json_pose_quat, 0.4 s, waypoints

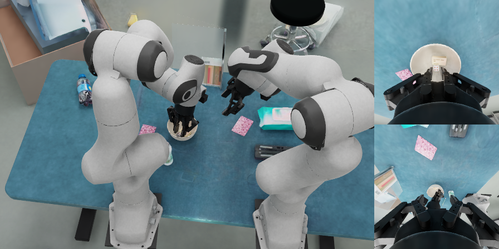R 329 -42 202, -3 50 -87, -100 -5 0, 75. L 314 119 44, -22 14 -97, -53 -85 -1, 24. Camera -701 26 1492, 58 4 -81, 6 -100 0
{"right": {"position": [0.329, -0.042, 0.202], "rotation": [0.177, -0.699, 0.667, 0.189], "gripper": 0.075}, "left": {"position": [0.314, 0.119, 0.044], "rotation": [0.040, -0.953, 0.273, 0.125], "gripper": 0.024}}

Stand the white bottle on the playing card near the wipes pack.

{"left": {"position": [0.358, 0.103, 0.100], "rotation": [0.006, -0.936, 0.340, 0.089], "gripper": 0.030}}
